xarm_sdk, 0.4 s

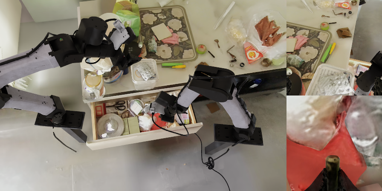R 106 -76 276, 1 25 -97, 100 -9 -1, 13. L 198 81 722, 42 -77 -49, -88 -47 -1, 89. Camera -261 19 1340, 41 2 -91, 9 -100 2
right.set_servo_cartesian([106.5, -76.2, 276.0, -179.3, -14.5, 85.0])
right.set_gripper_position(118)
left.set_servo_cartesian([197.5, 81.5, 722.4, -179.0, -60.8, -62.6])
left.set_gripper_position(804)

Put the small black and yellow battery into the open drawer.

right.set_servo_cartesian([111.1, -69.0, 276.1, -179.8, -15.2, 84.6])
right.set_gripper_position(244)
left.set_servo_cartesian([197.7, 81.6, 722.4, -179.1, -60.8, -62.5])
left.set_gripper_position(809)
